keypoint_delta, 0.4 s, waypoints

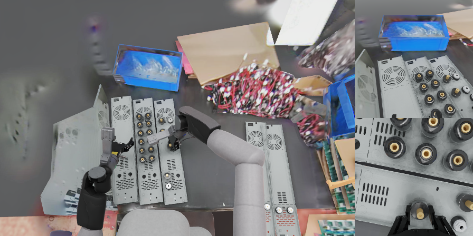R -53 1215 400, -24 97 -8, -30 1 95, 31. L -263 1088 388, 12 60 79, 99 -1 -15, 70. Camera 1245, -2 91 41, 100 2 0

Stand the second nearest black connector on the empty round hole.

R504458489490501531509501472
